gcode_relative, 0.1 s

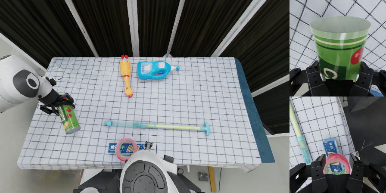R 226 -18 210, 0 0 -100, -96 26 0, 50. L 446 412 110, -29 -19 -94, 53 -85 1, 66. Camera 286 -14 753, 36 0 -93, 2 -100 1

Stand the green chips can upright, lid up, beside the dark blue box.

T2 G91 G1 X-6.0 Y-2.4 Z2.6 A-1.2 B-3.6 C-3.0 S25.9
